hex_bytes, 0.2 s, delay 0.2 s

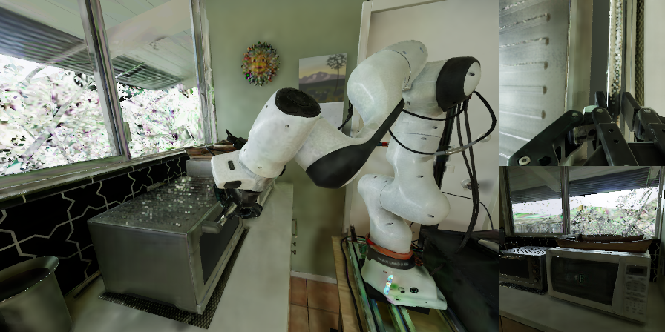R -65 230 436, -40 76 51, 81 55 -18, 23. Camera 477, -1 23 97, 100 4 0

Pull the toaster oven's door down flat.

8088407D581C800806FE9
